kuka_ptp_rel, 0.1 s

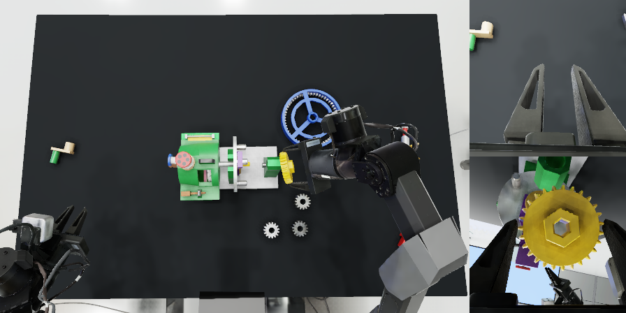R joints 24 110 -131 72 19 98, 396 -118 170, 4 55 -83, -96 -23 -19, 71. L joints 24 50 -34 -4 -32 10, 297 340 191, 78 -12 -61, -15 -99 0, 21. Camera 325 3 853, 14 0 -99, 0 -100 0

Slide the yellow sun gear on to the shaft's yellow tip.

R: PTP_REL {A1 0.69, A2 1.24, A3 -0.53, A4 -2.12, A5 2.66, A6 3.93}
R: GRIP(30.1)
